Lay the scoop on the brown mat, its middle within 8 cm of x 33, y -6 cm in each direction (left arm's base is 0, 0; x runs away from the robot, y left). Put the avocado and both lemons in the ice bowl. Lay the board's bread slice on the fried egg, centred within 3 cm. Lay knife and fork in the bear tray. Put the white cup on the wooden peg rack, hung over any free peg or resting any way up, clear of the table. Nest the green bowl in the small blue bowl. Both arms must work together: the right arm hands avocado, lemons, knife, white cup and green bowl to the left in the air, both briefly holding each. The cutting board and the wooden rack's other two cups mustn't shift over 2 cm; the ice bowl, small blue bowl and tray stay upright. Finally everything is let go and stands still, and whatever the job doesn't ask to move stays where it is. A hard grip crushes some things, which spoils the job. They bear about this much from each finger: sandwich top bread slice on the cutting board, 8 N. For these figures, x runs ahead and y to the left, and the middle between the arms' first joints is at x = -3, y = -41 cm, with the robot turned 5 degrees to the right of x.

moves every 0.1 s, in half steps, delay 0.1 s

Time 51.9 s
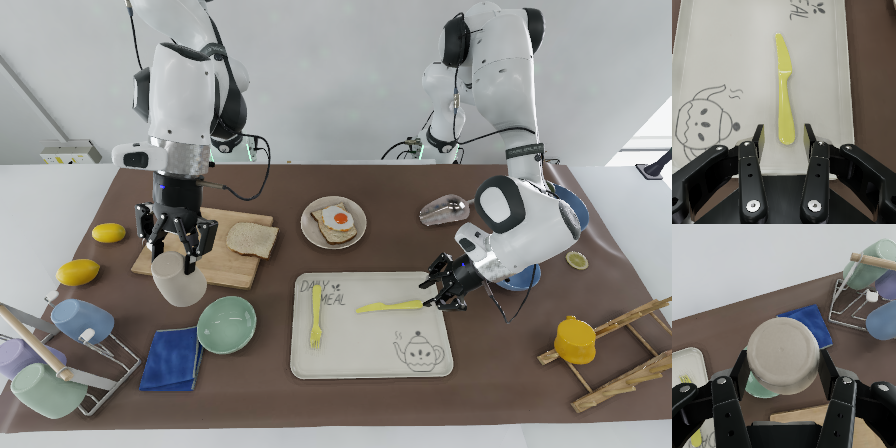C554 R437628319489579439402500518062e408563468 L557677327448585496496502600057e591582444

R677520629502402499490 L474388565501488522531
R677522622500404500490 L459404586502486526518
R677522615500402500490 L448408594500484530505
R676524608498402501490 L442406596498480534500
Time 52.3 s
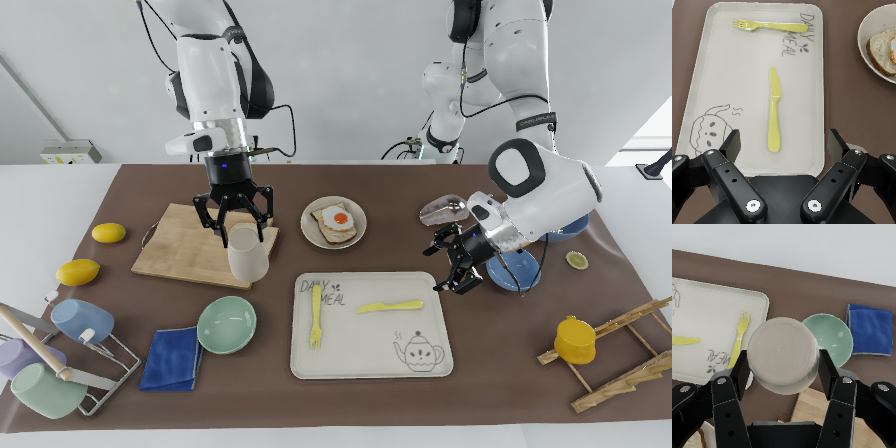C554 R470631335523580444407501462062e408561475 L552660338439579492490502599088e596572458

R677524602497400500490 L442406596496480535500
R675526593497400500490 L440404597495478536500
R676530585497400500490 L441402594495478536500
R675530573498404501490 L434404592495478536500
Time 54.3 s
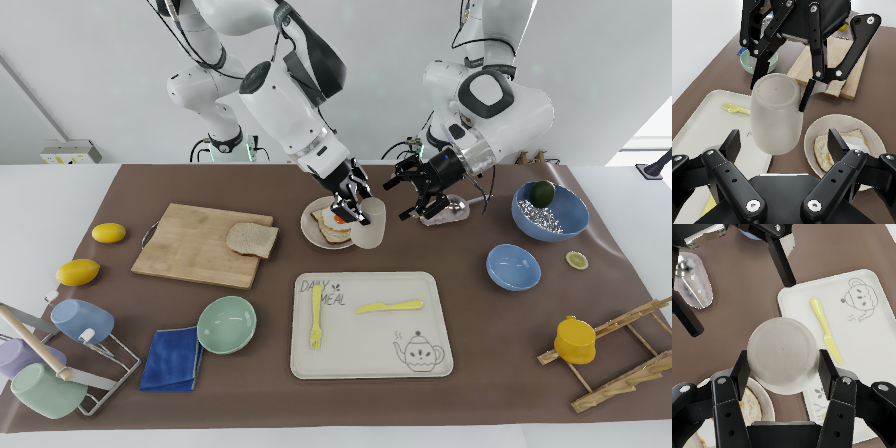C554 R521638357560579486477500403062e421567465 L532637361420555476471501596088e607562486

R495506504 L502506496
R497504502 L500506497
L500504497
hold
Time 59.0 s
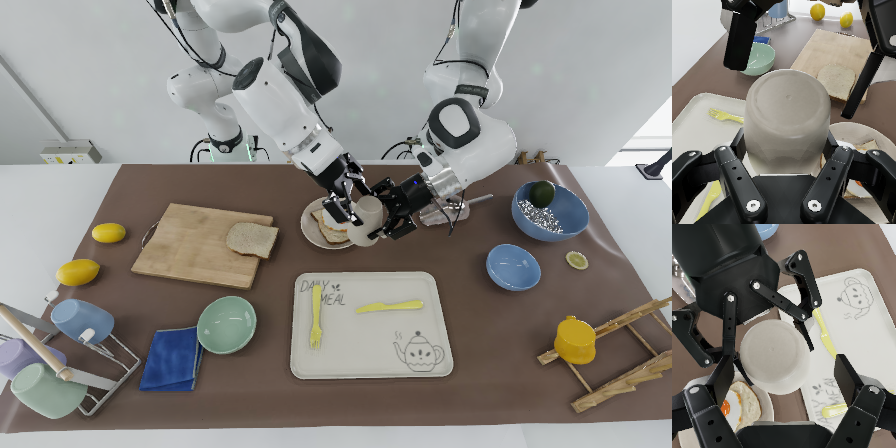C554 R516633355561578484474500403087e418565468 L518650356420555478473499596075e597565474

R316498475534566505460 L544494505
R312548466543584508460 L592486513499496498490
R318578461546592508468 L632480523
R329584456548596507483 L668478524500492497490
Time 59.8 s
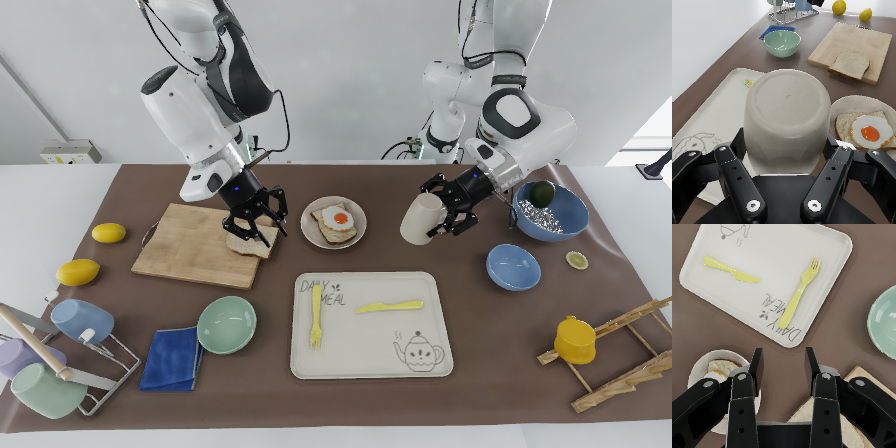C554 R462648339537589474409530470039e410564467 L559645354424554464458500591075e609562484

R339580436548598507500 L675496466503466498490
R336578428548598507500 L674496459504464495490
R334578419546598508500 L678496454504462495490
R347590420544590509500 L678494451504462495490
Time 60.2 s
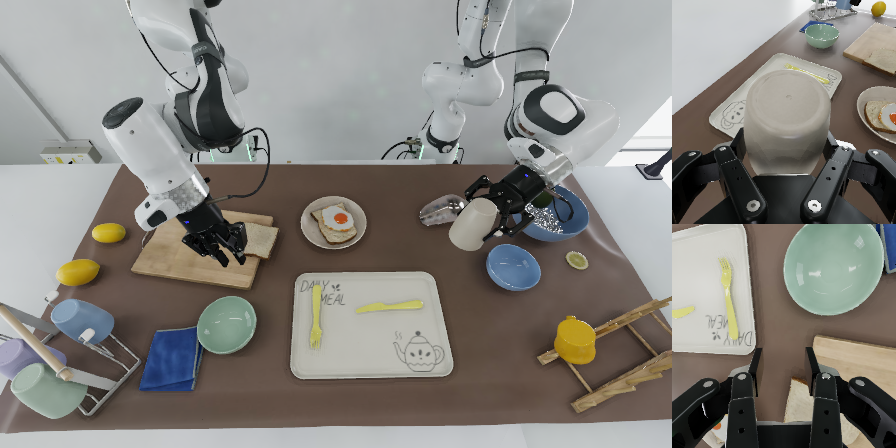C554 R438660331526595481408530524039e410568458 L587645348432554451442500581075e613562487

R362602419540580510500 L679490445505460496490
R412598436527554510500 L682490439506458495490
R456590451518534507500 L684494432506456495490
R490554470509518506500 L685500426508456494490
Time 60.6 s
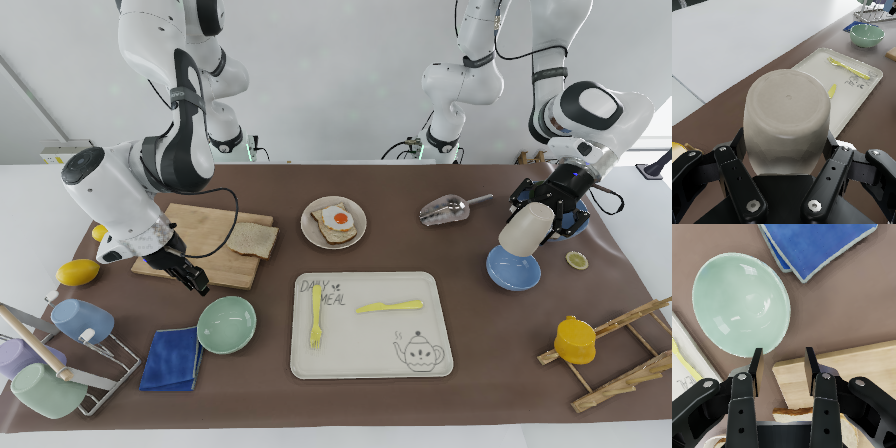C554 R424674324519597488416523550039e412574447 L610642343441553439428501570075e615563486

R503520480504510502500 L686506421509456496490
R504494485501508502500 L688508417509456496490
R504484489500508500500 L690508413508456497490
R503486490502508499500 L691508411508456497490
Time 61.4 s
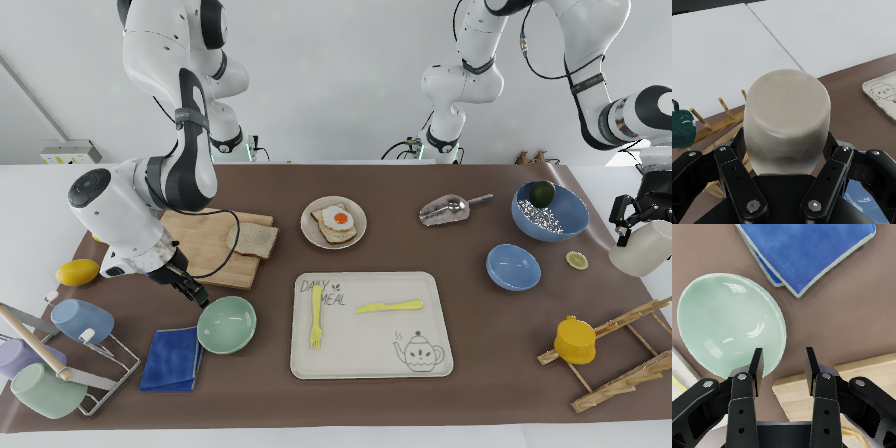C554 R425676321518598488418521554039e413577443 L669639328473555421405500532075e616568467

L682512416507460500490e529564378
L648514427507468500490
R497504500 L616516435506474501490
R497502500 L568518447506484501490
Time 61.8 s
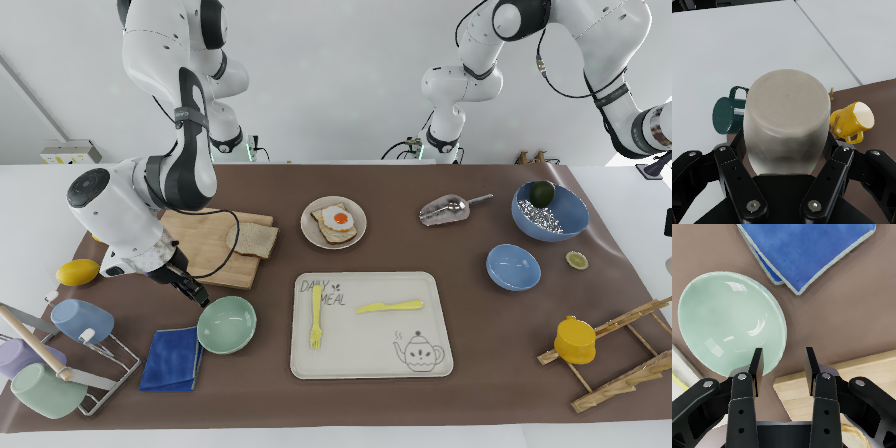C554 R424676321518598489419521554039e413577443 L689638322484556419402501519075e618572457

R499502498 L535516456504490502490
L516516465502494503490
L511514474502494503490
L510514477502494503490
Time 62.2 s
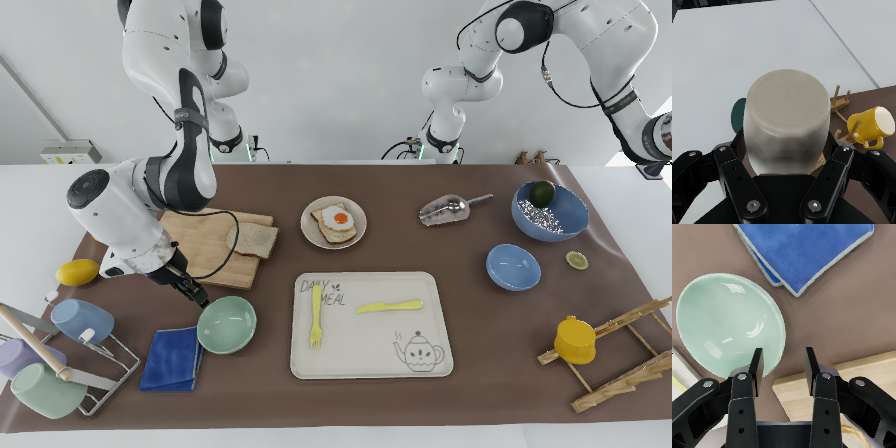C554 R424677321518598489419521554039e413577443 L692639319486557419401501517075e619575453

L512514479502494503490
L510514480
L511512484
L507508490
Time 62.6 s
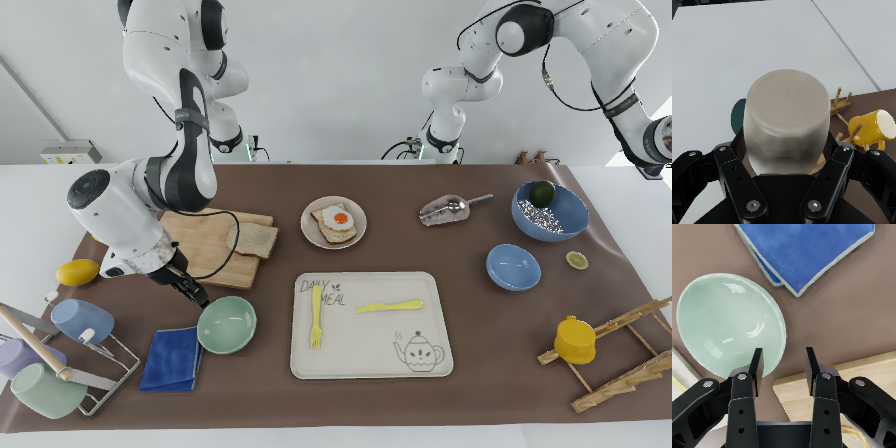C554 R424677321518598489419521554039e413577443 L693640317487557419401499515075e620576451

L505502496
hold
L500494503
L498496504
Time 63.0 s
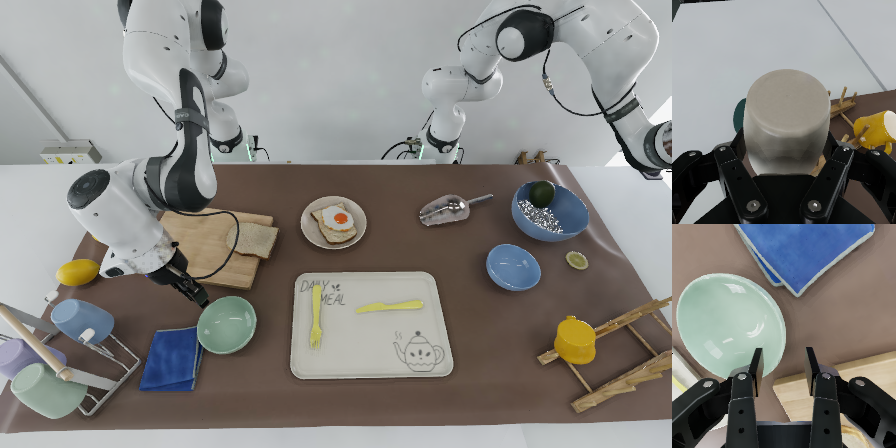C554 R424677321518598489419521554039e413577443 L694641316488558419401500514075e620577450

L496496505
L496498505
L496498505
L496498505
L496498505
L496498505
R503520498 L496524511
R508540497 L496548515
R510560493 L496586515
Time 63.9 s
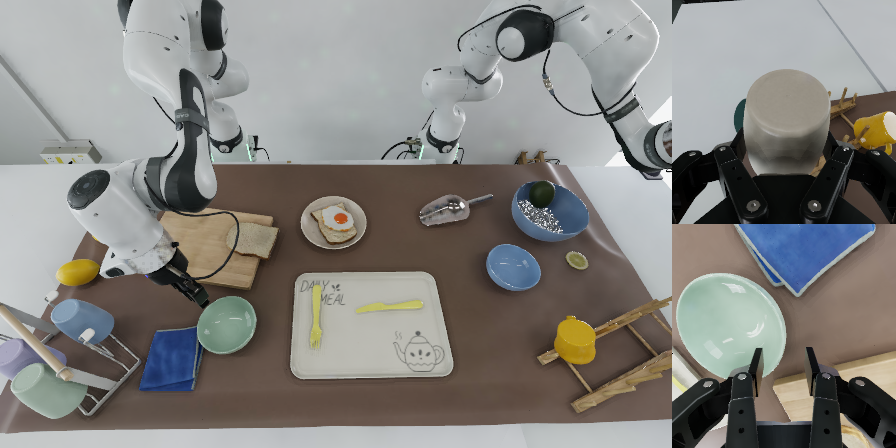C554 R425678321518598489419521554039e414578442 L694642316488557419401498513075e620578449

R512574489 L496616511
R513570488 L499622506501504494490
R513560488 L503618500502504493490
R511536492 L508594497502504493490
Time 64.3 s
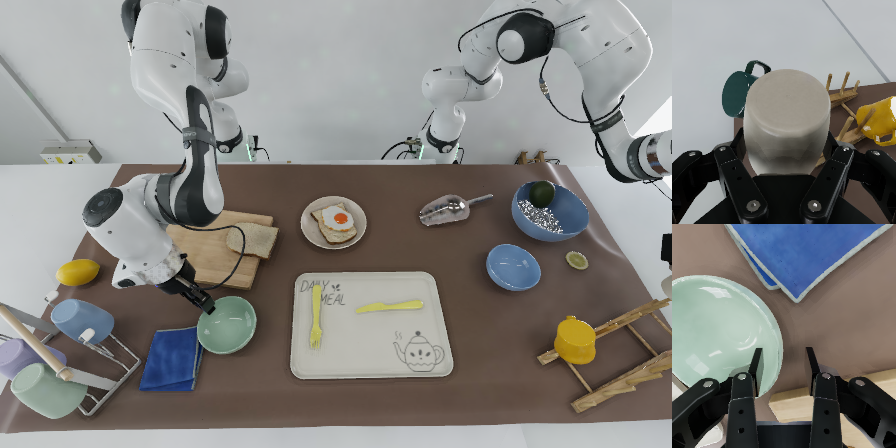C554 R426688320517598490419520555039e415581439 L692657319487557419401497514075e621579447

R507516492 L508574494501502494490
R505502494 L508558494500502493490
R505496494 L508552494500502493490
R505496494497500500460 L508538497500504493490
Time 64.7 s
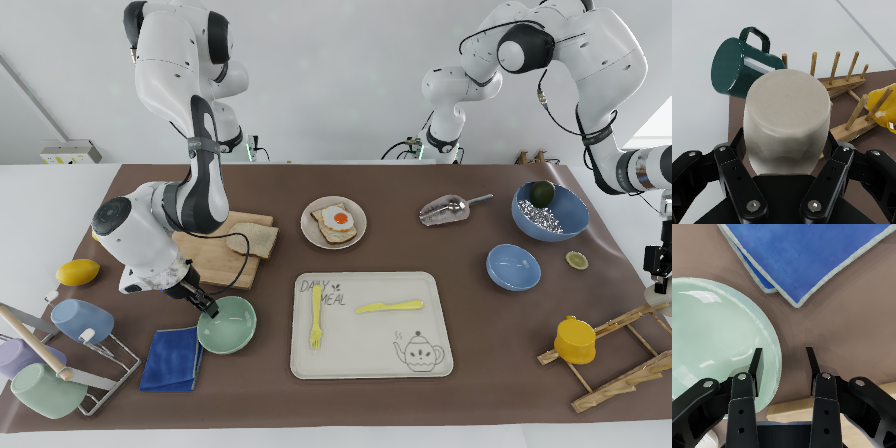C554 R426690320517598490419520555039e416582437 L692666318488557419401497513075e622582444

R505498496497500500460 L506528498501504494490
R505498496497500500461 L508518497501504494490
R503500498497500500475 L508512497499504496490
R500474500500500500490 L505512496499504496514
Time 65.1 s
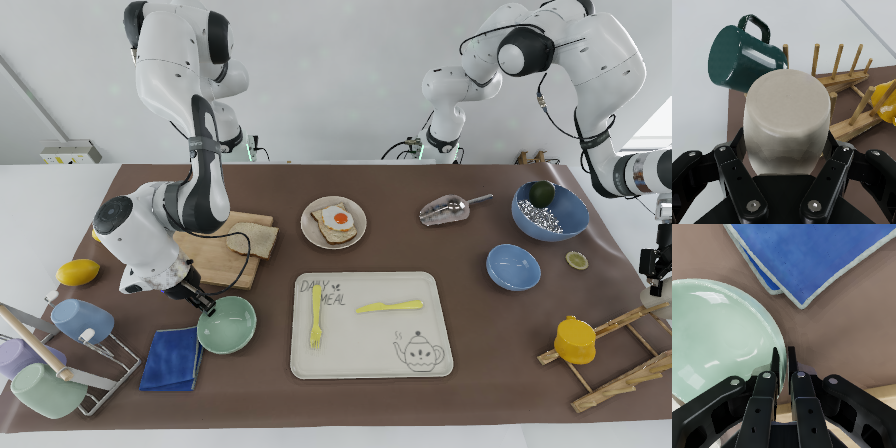C554 R427690319517598489418521554006e416582438 L693668318488557419401498513075e622583443

R497450502500500500493 L505512496499504496513
R513394518500496500494 L508496517499504496513
R529346536501490502494 L509478538500502497508
R572348579502474503494 L511452572
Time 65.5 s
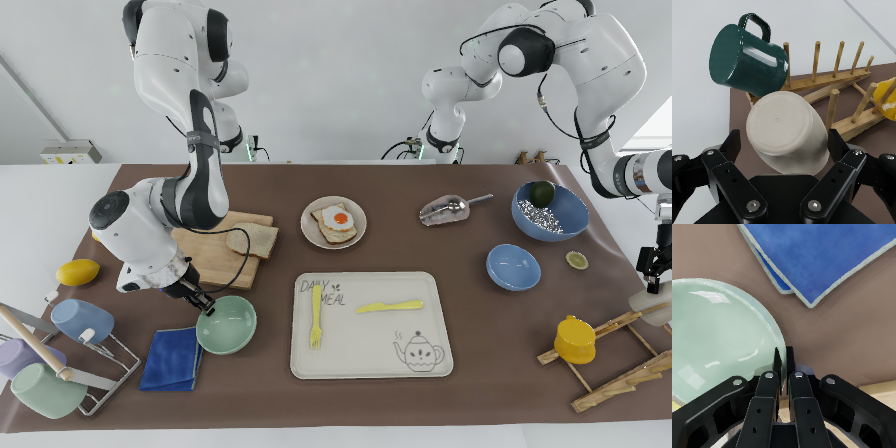C554 R429681319519597488417522552006e416579441 L694669319488557419401500514088e622582444

R609372615502462503494 L510428603
R639418645502452503494 L483414628503504500500
R651458664504446505494 L453406640505504504500
R647480672502442506494 L377424625516504508500
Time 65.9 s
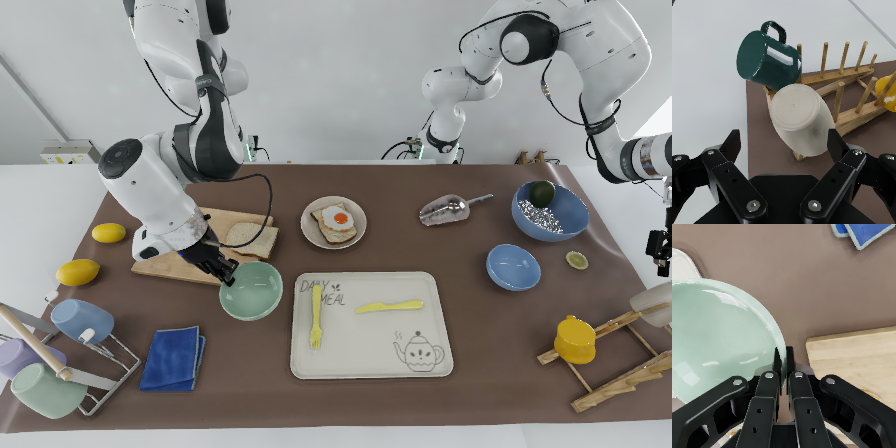C554 R451664333522597492408524533006e415571452 L699659331491558419401503513088e621576454

R640484673503442508494 L314444605524500512500
R631480664500444507494 L267462583530496513460
R625478659499444506494 L246474571531496512460
R593480630499454506494 L244478569533496510460
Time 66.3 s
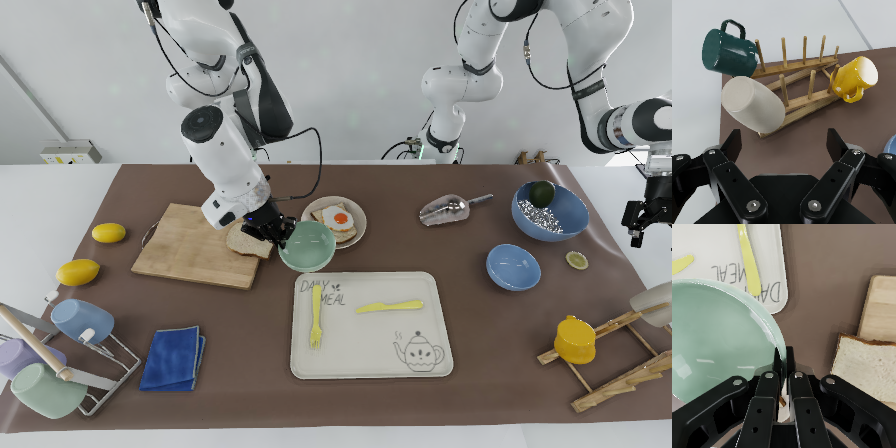C554 R477661355524597499403524504006e416567462 L673652341489569428401497512070e616566473

R561486604500464507494 L256476571533496510471
R518492564500478507494 L267474573532494509487
R489498536500488507494 L272472573532492509494
R474500519500494507494 L280472573530492507500
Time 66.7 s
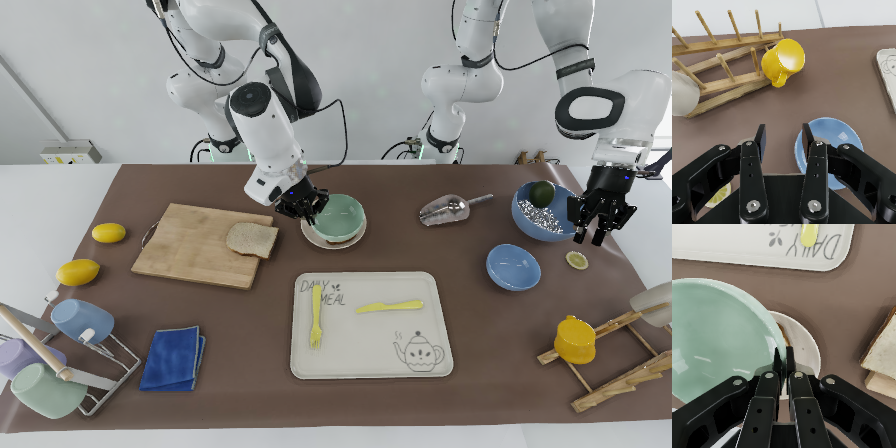C554 R489659366524597502403524490006e417565466 L636650347487580442401491509040e612562489

R469500516500498507494 L285474574533492508500
R471500514500498507494 L292478573535492506500
R475498514 L299478569536492505500
R483496510 L301478565535490504500
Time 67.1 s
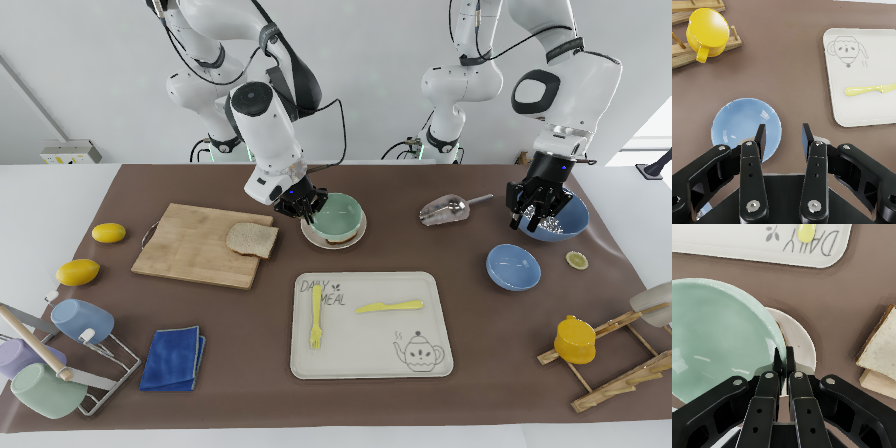C554 R486660367521598503403521489006e416565467 L600647355483588456401484506040e607561497

R490496507 L303474558536490501500
R497498502 L304472552536490501500
L305472547536490501500
R503504498 L302476539536490501500
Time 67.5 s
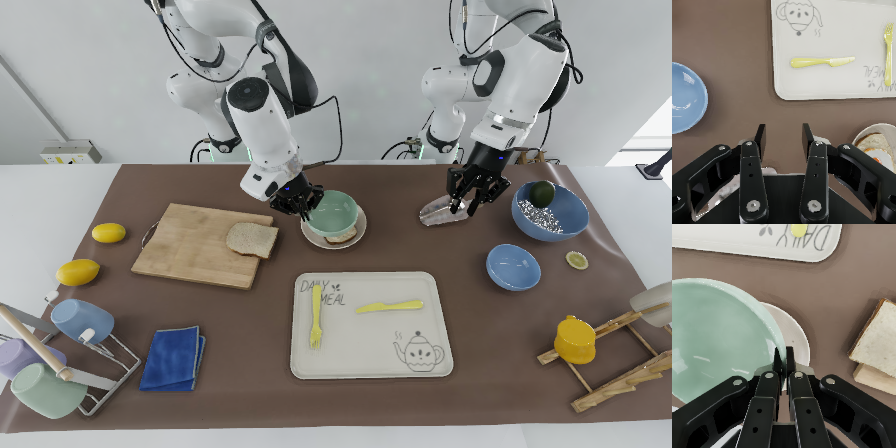C554 R484659369521598503403521489006e415564468 L567643364480594472402480500040e602562497

R503504498 L300484530537490500500
R505502496 L295492524537492500500
R505502496 L292498519537492500500
R505502496 L329534509530492497500
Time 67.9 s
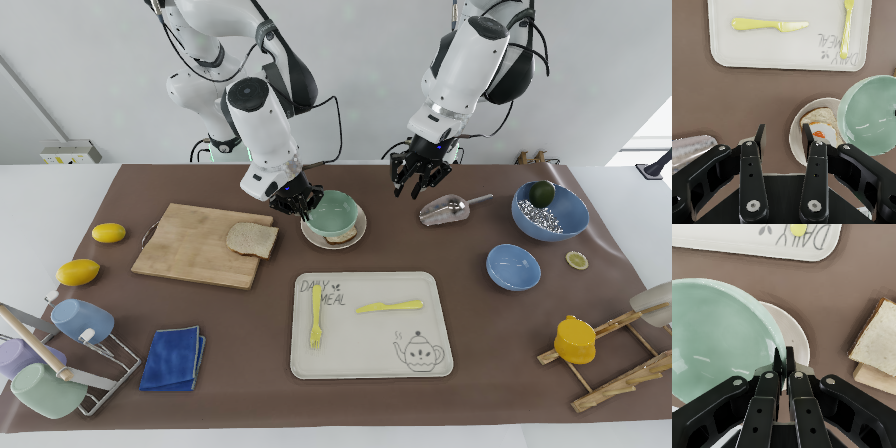C554 R484659369521598503403521489006e415564469 L535640372477597488403477495040e599562489

R505502496 L366566498524492495500
R504502495 L422590489515492494500
R502502496 L459598486510494493500
R502502496 L482582483502494493500
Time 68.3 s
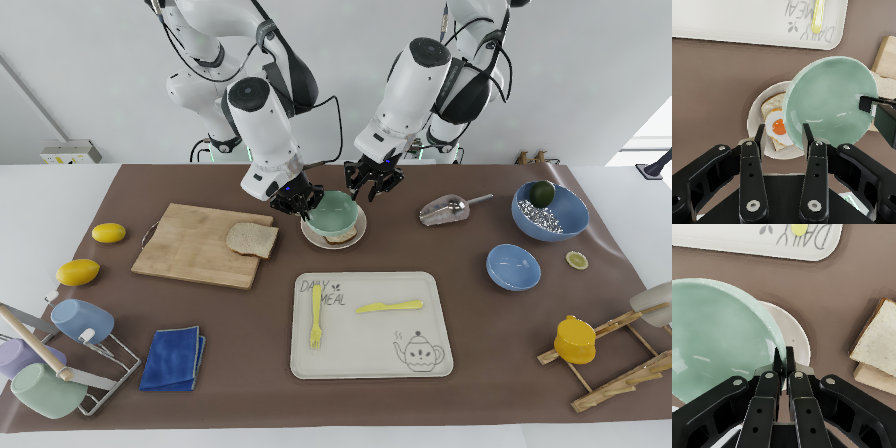C554 R485659369521598503403521488006e415564469 L517651373477597499403477491040e595565476

R502502496 L490564487498494494500
R504502495 L497538492497494492500
R504502495 L502520499497494492500
R504502495 L506508501496494491500
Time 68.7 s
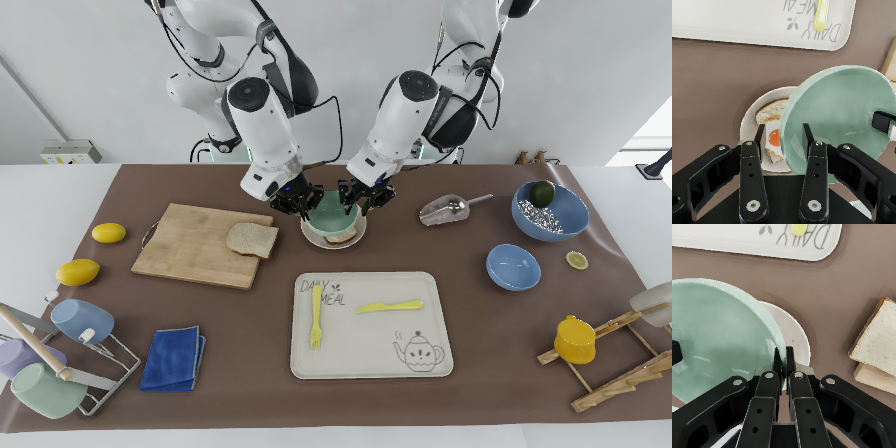C554 R485659369521598503403521489006e415564469 L515658372476597500403476491040e594567471

R504500495 L507502500496494491500
R504498495 L507502500496494491500
R502498496 L507502500497494492500
R502498496 L506502501496496495500
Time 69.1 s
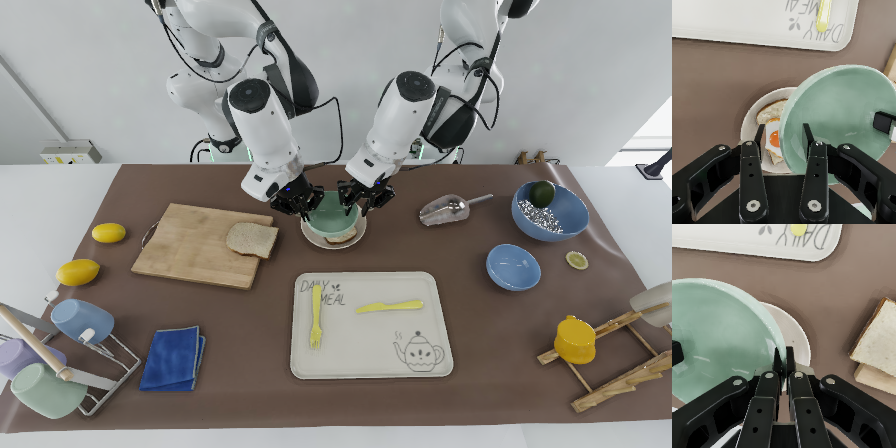C554 R485659369521598503403521489006e415564468 L515658372478598499403478490040e593567470

L506502501
L507502500
L508500501
L507500502
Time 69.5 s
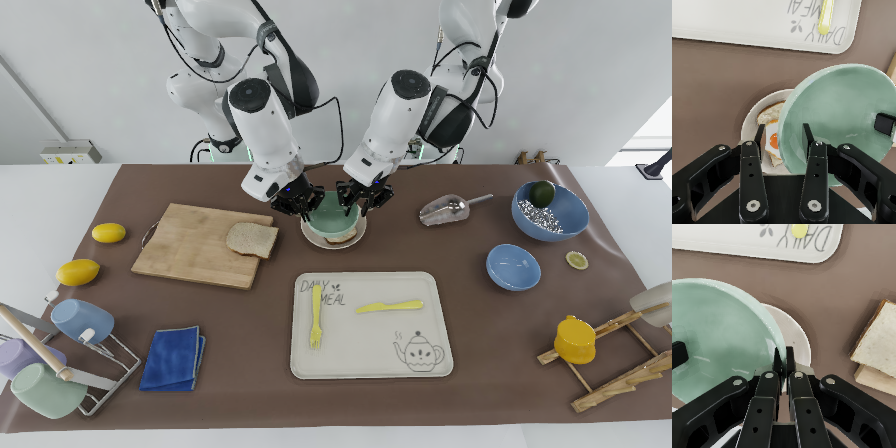C554 R485659368521598503403521489006e416564468 L515659372479598498403479489040e593567471

L504498502
L502498503
L502496503
L502496503
L502496503
hold
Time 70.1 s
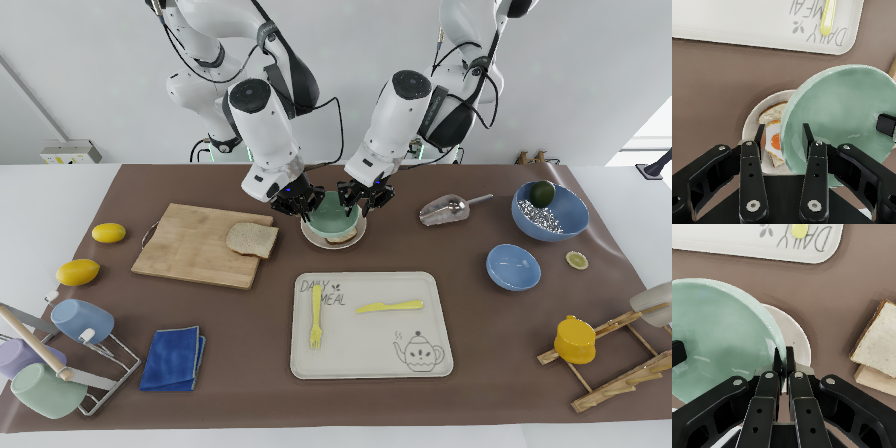C554 R485659368521598503403521489006e416564468 L515659372479598498403479489040e593567471

hold
hold
hold
hold
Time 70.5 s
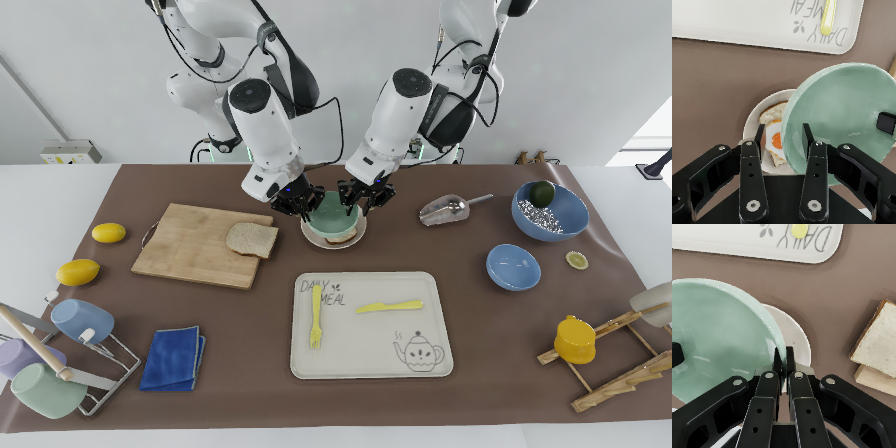C554 R485659368521598503403521489006e416564468 L516658372479598498403479489040e593566472

hold
L499500498500500500460
L499500498500500500460
L499500498500500500461
L499500498500500500478
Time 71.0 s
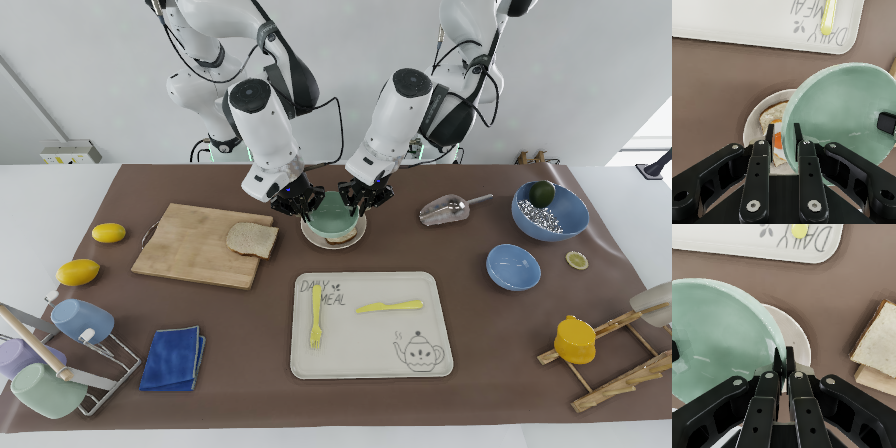C554 R485659368521598503403521489006e416564468 L516658372479598498403479489007e593566472

L499500498500500500493
L499500498500500500494
L499500498500500500494
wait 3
R498500501500500500529
R498500501500500500529
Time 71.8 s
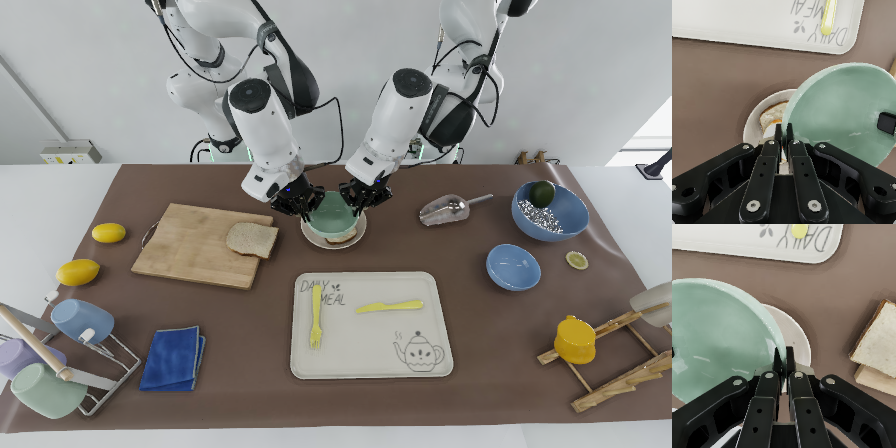C554 R485659368521598503403521489006e416564468 L516658372479598498403479489007e593566472

R496480501500500500529
R490460500500500500518
R463422498502504499506
R435392496503508500500
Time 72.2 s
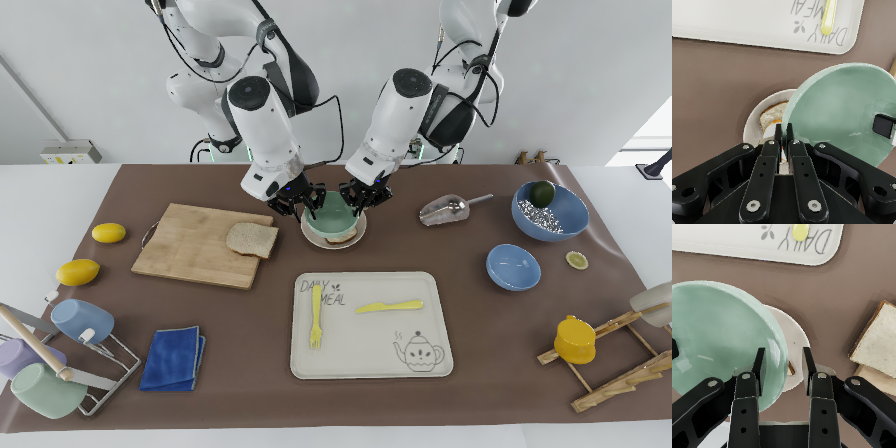C554 R484656367521598503403521489034e414564469 L516658372479598498403479489007e593566471

R384412492507520500500 L519500496
R349446489510530500500 L541500492
R325490487514536499540 L595498484
R316522488516540498540 L640496480
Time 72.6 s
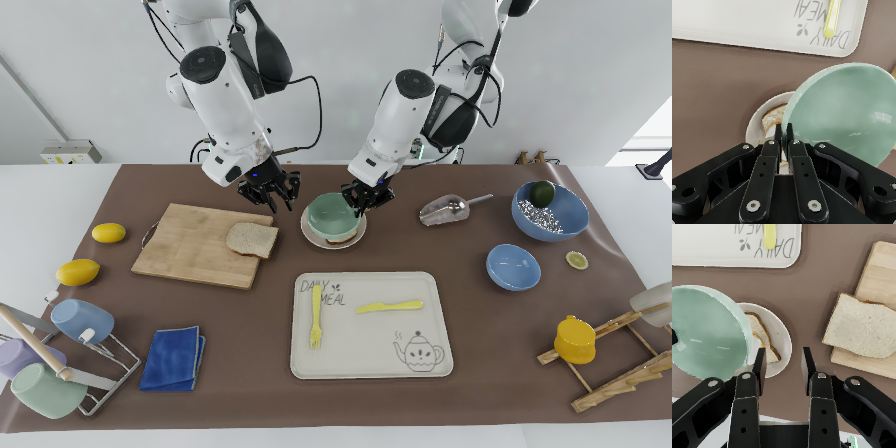C554 R465644363521598503402521503034e409563471 L519659370480598497403480488007e595566472

R320538493518542497540 L680492483
R328540497518542497540 L696488488
R334536499518544494528 L699484495
R339532496517544492516 L694484499504504505494
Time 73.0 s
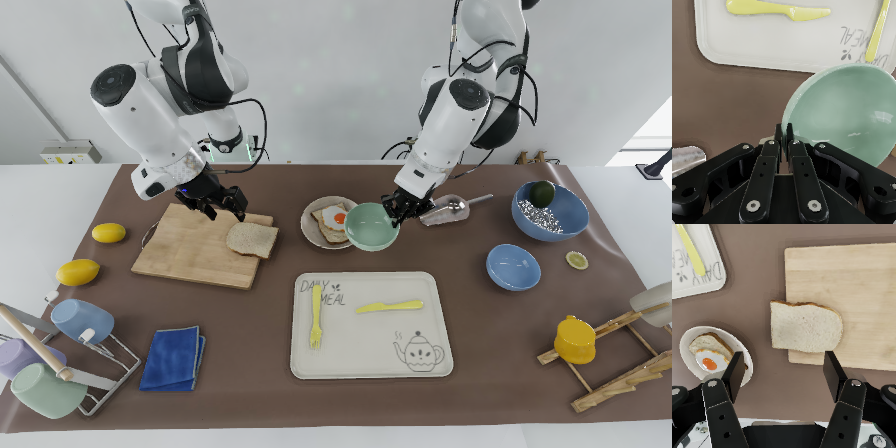C554 R434649358520598507405518526083e405562471 L548659363482598496403481488007e599565475

R341532492517546492500 L687486499504504505494
R343536488518546491500 L682490496502504506494
R346540481518546491500 L678490494502504506494
R347538473518546491500 L676492491503504508494
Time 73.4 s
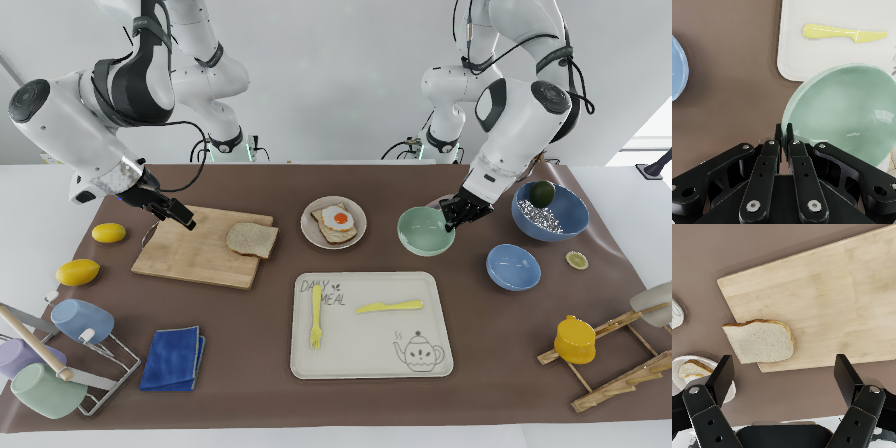C554 R406653358523597509414515548087e401563467 L579658359483598496402483487007e604564478

R345536464518546491500 L674490489503504508494
R344536459517546492500 L672488483502506509494
R344536455517546492500 L672488476502506509494
R342536453517546492500 L670492467502506509494
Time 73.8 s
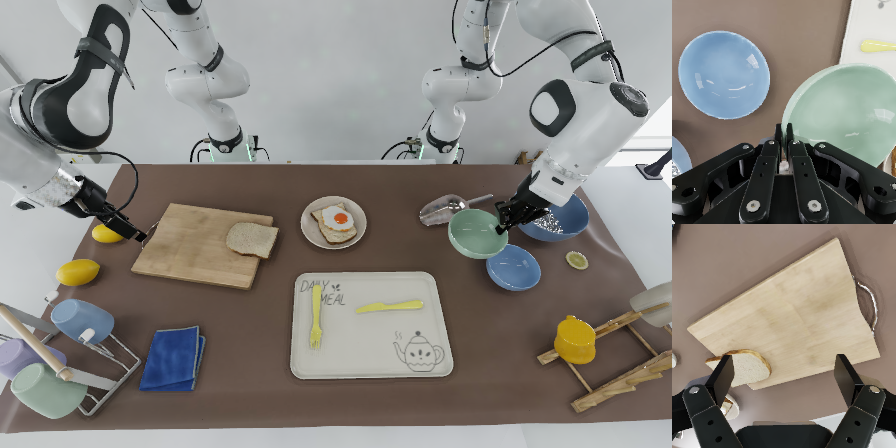C554 R376659354527596511431511571087e397568456 L613656358483598496402483487007e609564476

R340536450517546492500 L657514462503506508494
R337536450515544494500 L642536459503506508494
R335538447515544494500 L594576462504506509494
R335540447515542494500 L553604468503506510494
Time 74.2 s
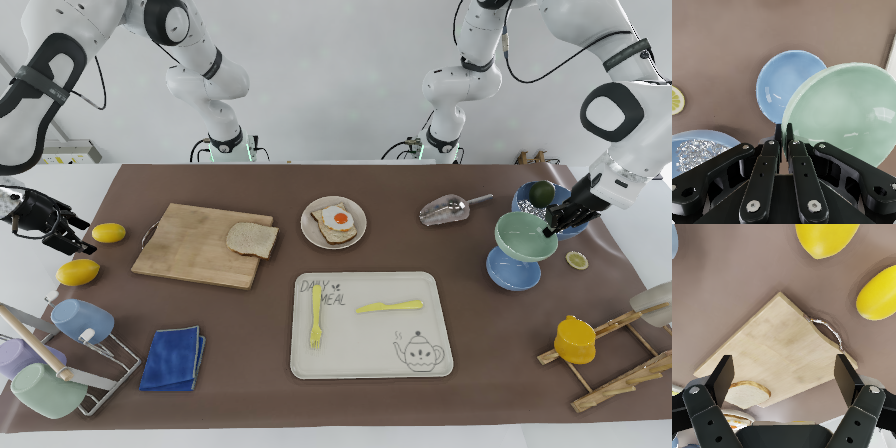C554 R349663351531594512450505586087e389578442 L635661355483599497402483487007e613567469

R347556450515540494500 L517610472502506509494
R358570451514536495500 L500604477499504508494
R414578459509524496500 L494580485498504507494
R468576467505514496500 L490560493498504507494
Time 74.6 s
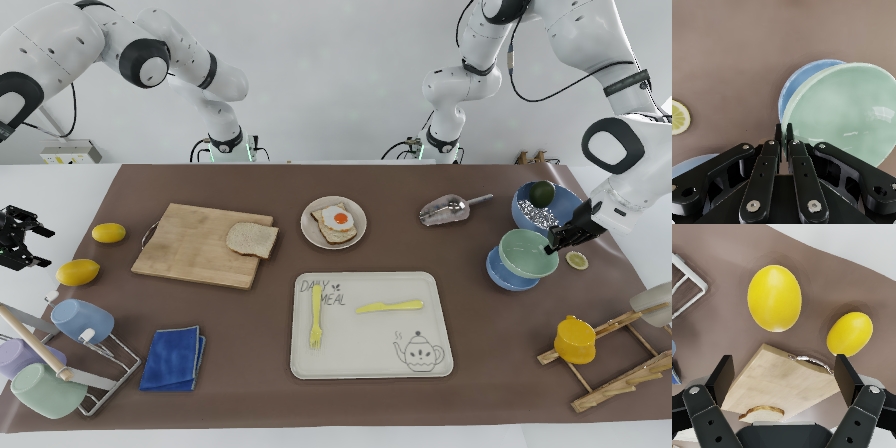C554 R329672348534593513465499594087e381589433 L638675353482598499402482487007e614569462

R507548472499506496500 L488544494498504507494
R522518476 L486538495496504508494
R519496476495502496500 L488528494496504508494
R514490479494502495500 L488520494496504508494
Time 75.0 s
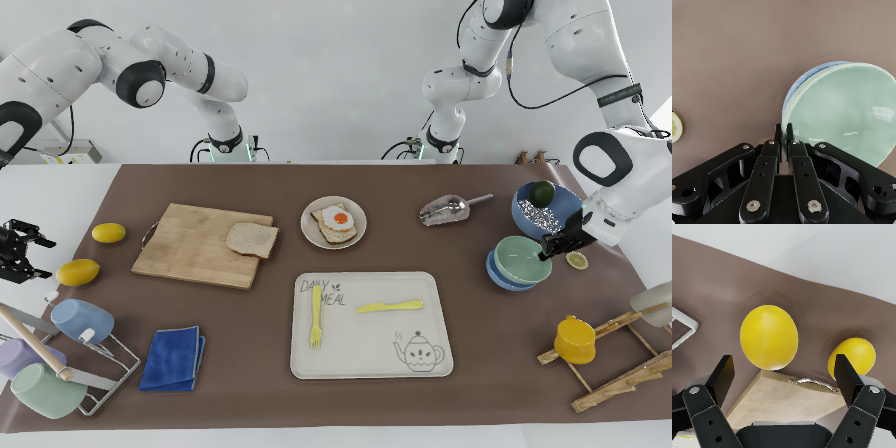C554 R328679347533593515467497594087e377595428 L638680353482598499402482487007e615570460

R513492480494502495500 L490514493498504507494
R514496485494502495500 L490510493496504505494
R512498489496502495500 L490508493496504505494
R507498492 L491508494496504505494
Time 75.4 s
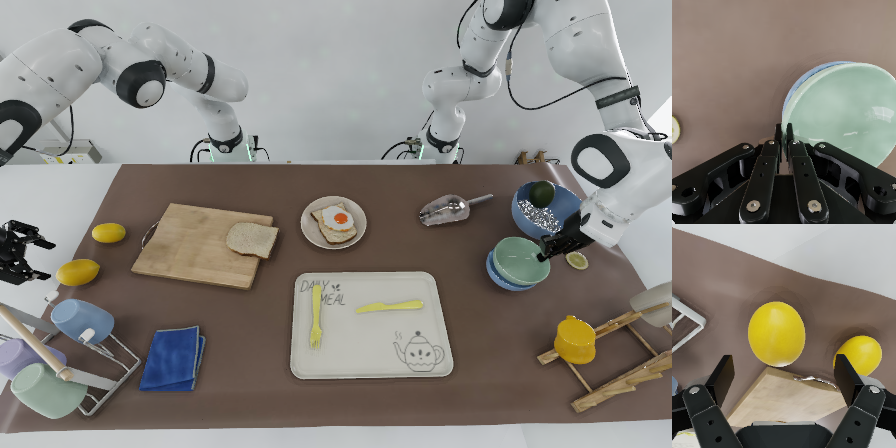C554 R329678345535593513467499594087e378595428 L637681353482598499402482488007e615571460

R504500495 L492508496498502507494
L495508496
L499506498
L502502499
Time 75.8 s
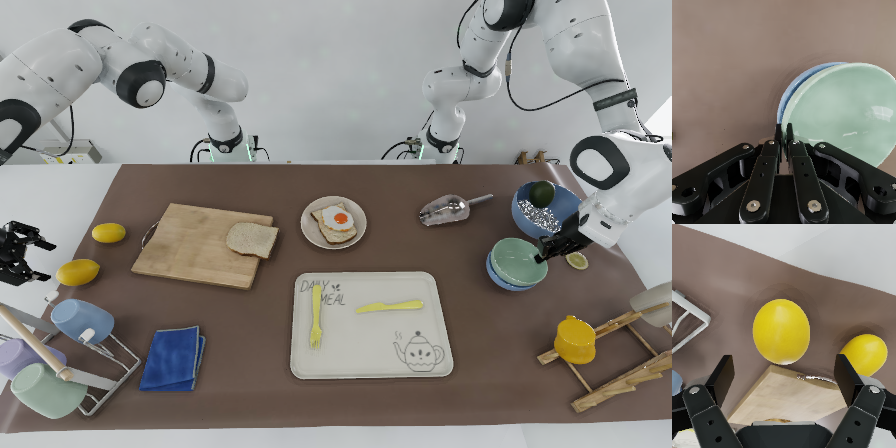C554 R330678345535593513467500595087e378595428 L636682352479598498403479489007e615571459

hold
L503496500
L502496499
L499496498
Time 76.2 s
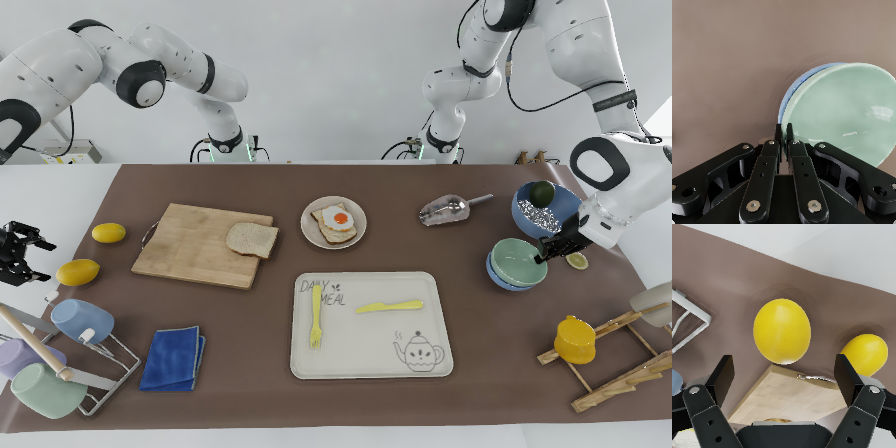C554 R330678345536593512468500595087e377595428 L636682352479598498403479489007e615571459

L499496498
L499496498
L499496498
hold
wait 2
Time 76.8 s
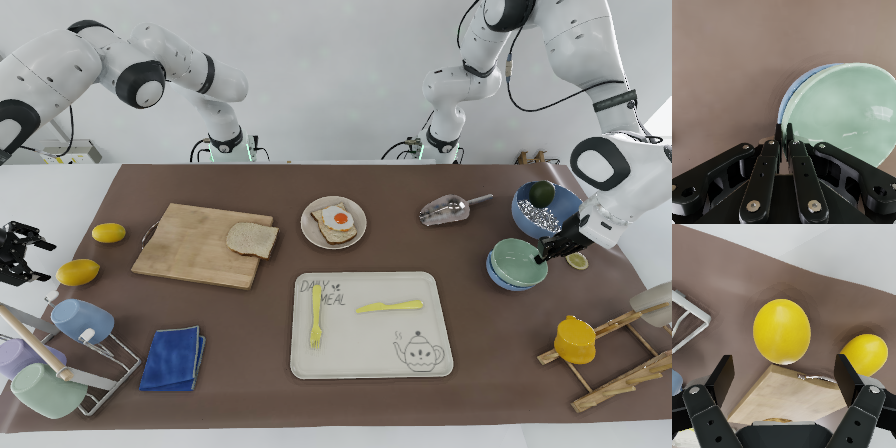C554 R330678345536593513467500595087e377595428 L636682352479598498403479489007e615571459

hold
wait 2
R508522504 L500500503502500499518
R518546507 L500500503502500499518
R531576512 L500500503502500499518
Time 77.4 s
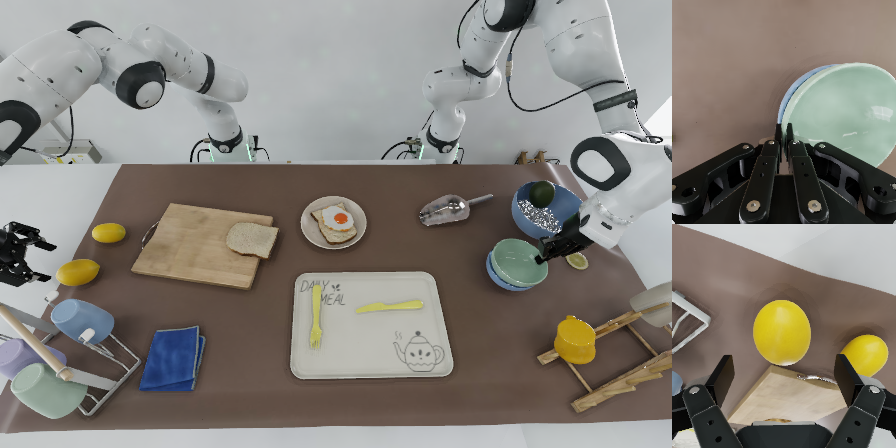C554 R330679345536592513467499595087e378596428 L636682352479598497403479489018e615571459

R541602514 L500500503502500499506
R540594517
R539578518
R525544516
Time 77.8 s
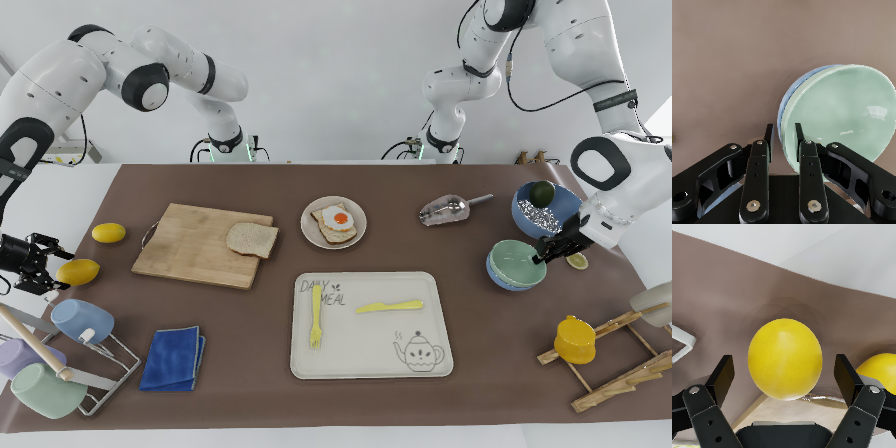C554 R334693345536592514468497595087e380597427 L636682352479598498403479489025e615571459

R515520514494498499500
R508504511493498500500
R507500510493496500500
R507498510494496499460
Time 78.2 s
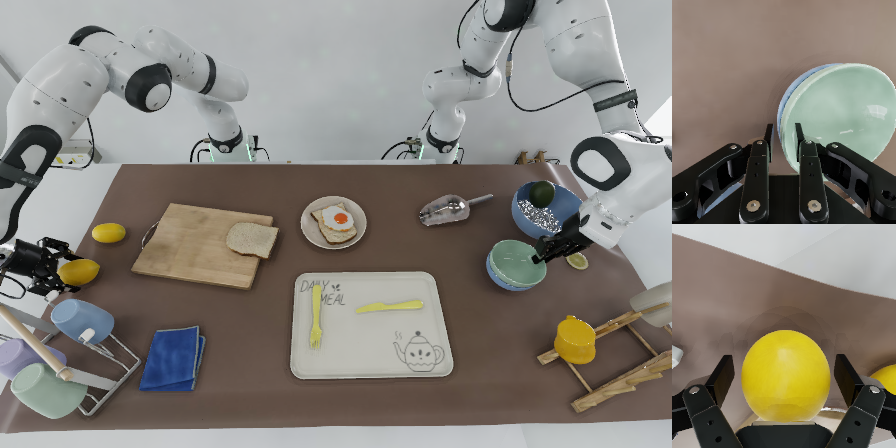C554 R335696346535592514469497595087e381597426 L636682352479598498403479489025e615571459

R508498511494496499460
R510498513496498498460 L507478502
R509500516497498500460 L511456502
R506484515499500498460 L515418504
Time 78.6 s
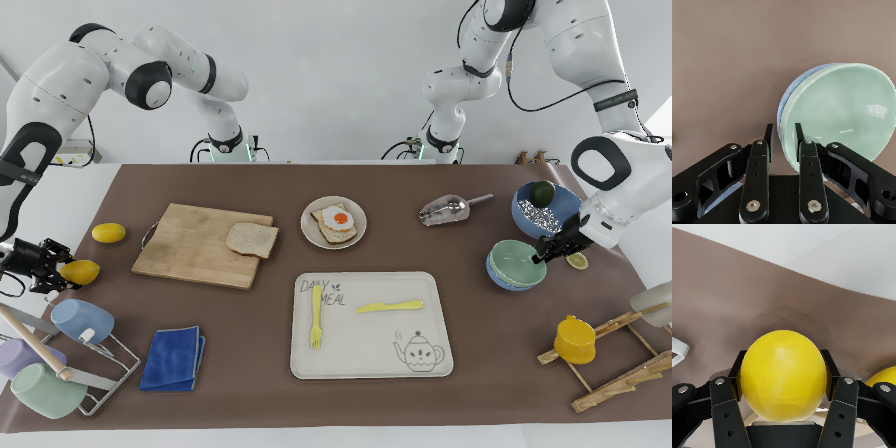C554 R336694345535593512467500595063e381595427 L636680352479598498403479490025e615571460

R500464513502500499460 L520386507498498501500
R503414508503502498460 L491378514498498507500
R512370506 L461384522498498514500
R562364513507504492490 L420418527497498522500
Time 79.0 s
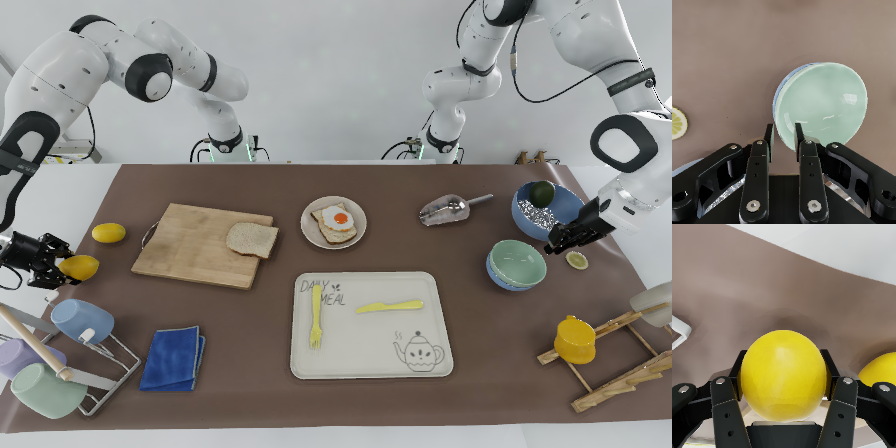C554 R338686346537592510467503594063e383590431 L636664353477597499403477490025e614569464

R607376520509506488490 L389446526496498528500
R650414530512508486490 L368468524494496532500
R674450539514508485490 L359480529495496534500
R688472547514510482490 L357482533495496534540
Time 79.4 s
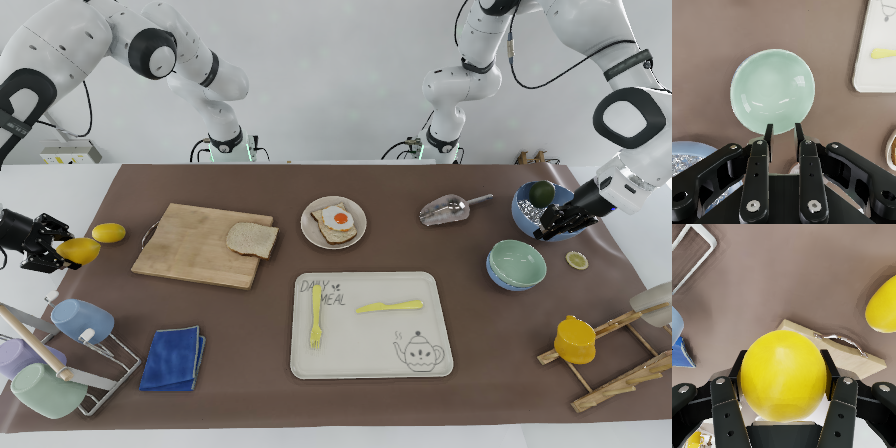C554 R360668348545588512468504595063e389580439 L617656355462592497408462491025e612566470

R692478549513510480490 L359478536495496534540
R688474544510512480490 L363472538495496534540
R687470542509514478490 L363470538494496535540
R684466539509516478490 L366470538494496535536
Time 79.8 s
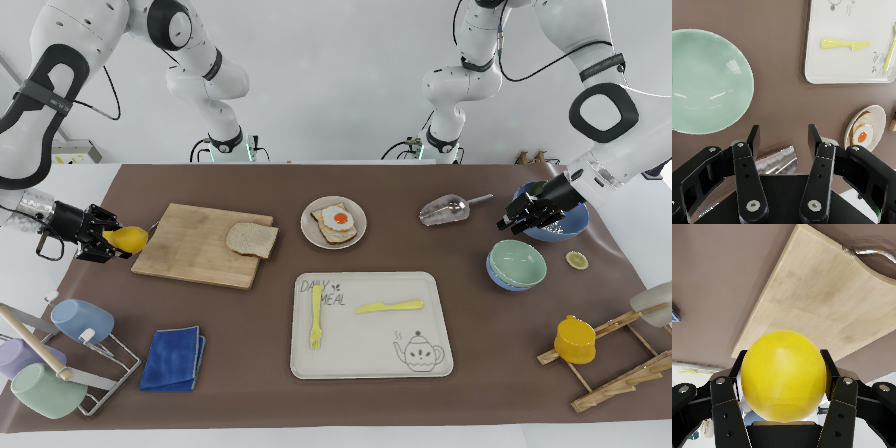C554 R387666353554583514470503595063e396573448 L599653358449586497414449491065e610565474

R682466539510516480490 L366472538494496535523
R680466537508514481490 L369472536492496533510
R679464535508514481490 L370474533492496533500
R679464535508514481490 L371474532490494533500
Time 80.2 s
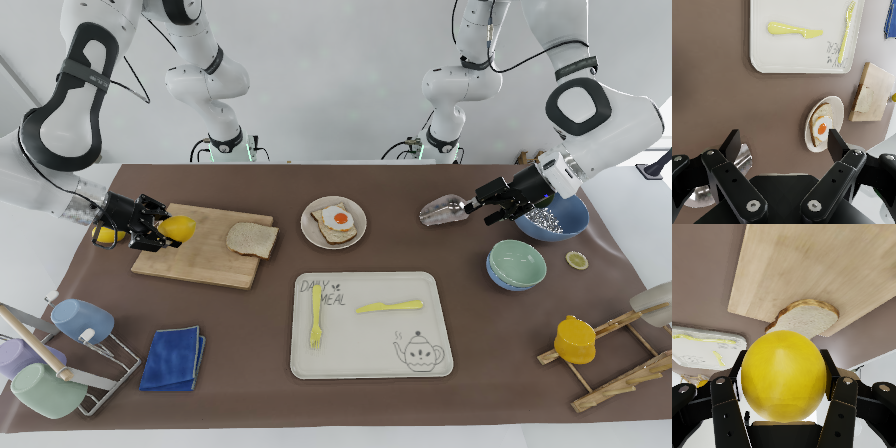C554 R417661359564576514475504597063e400567458 L578649363435576497424435491088e608563479

R678464534508514481490 L373476528490494533500
R677464532508514481490 L376476528488494531500
R676464531510512483490 L378476527488496531500
R676464528511512482490 L379476526488494531500
